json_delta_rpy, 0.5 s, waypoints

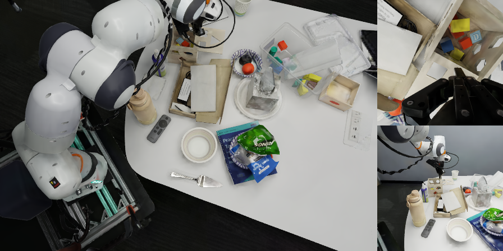R 675 239 185, 5 7 -100, 19 98 8, 1. Camera 280 -306 1076, 15 23 -96, 84 -55 0

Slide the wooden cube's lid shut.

{"arm": {"position": {"x": 71.2, "y": -46.4, "z": -5.0}, "rotation": {"roll": 0.5, "pitch": -1.5, "yaw": -17.7}, "grip": 0.00}}
